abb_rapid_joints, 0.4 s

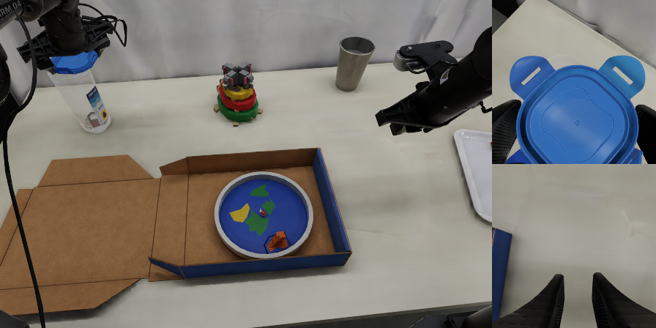R joints 5 81 -49 -1 38 -1, 319 -267 165, 41 5 -91, 13 -99 0, 21. L joints -2 124 -110 24 54 -47, 546 347 196, 46 33 -82, 57 -82 -2, 87. Camera -49 37 548, 63 -4 -78, -9 -100 -2
T_ROB_R: MoveAbsJ [4.9,80.7,-48.6,-1.5,37.6,-0.8], vmax, fine, tool0;
T_ROB_R: g_MoveTo 21.4;
T_ROB_L: MoveAbsJ [-2.1,124.1,-110.1,24.2,54.1,-47.3], vmax, fine, tool0;
T_ROB_L: g_MoveTo 86.8;

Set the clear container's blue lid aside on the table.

T_ROB_L: MoveAbsJ [-8.6,120.8,-103.4,27.0,50.1,-51.3], vmax, fine, tool0;
T_ROB_L: g_MoveTo 81.3;
